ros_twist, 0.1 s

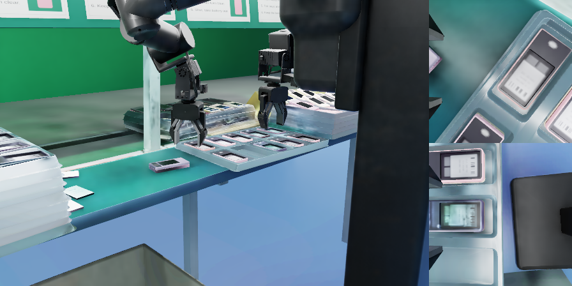R 204 -61 93, 0 0 -100, 8 100 0, 65. L 309 200 61, 5 -2 -100, -86 -52 -3, 66. Camera -628 980 384, 70 -66 -26, -69 -73 0

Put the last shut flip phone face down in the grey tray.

right_twist: {linear: {x: 0.000, y: 0.000, z: 0.000}, angular: {x: 0.00, y: 0.00, z: 0.00}}
right_gripper: {position: 0.066}
left_twist: {linear: {x: -0.010, y: 0.081, z: 0.002}, angular: {x: 0.03, y: 0.07, z: -0.62}}
left_gripper: {position: 0.066}
